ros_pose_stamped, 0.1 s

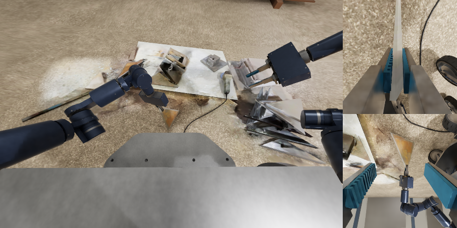R 521 -381 493, 5 64 -77, -100 9 0, 58. L 503 58 239, -11 -30 -95, -41 -86 32, 9. Base. Camera 153 -2 890, 44 -1 -90, -1 -100 1
right_pose: {position: {x: 0.5206, y: -0.3812, z: 0.4934}, orientation: {x: -0.636, y: 0.693, z: 0.231, w: 0.250}}
right_gripper: {position: 0.0582}
left_pose: {position: {x: 0.5028, y: 0.0576, z: 0.2387}, orientation: {x: 0.963, y: -0.214, z: -0.021, w: 0.163}}
left_gripper: {position: 0.0090}
base: {forward: 0.0000, left: 0.0000, turn_left: 0.000}

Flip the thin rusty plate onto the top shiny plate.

right_pose: {position: {x: 0.5204, y: -0.3811, z: 0.4928}, orientation: {x: -0.636, y: 0.693, z: 0.231, w: 0.250}}
right_gripper: {position: 0.0568}
left_pose: {position: {x: 0.5042, y: 0.0658, z: 0.2455}, orientation: {x: 0.964, y: -0.217, z: -0.024, w: 0.154}}
left_gripper: {position: 0.0000}
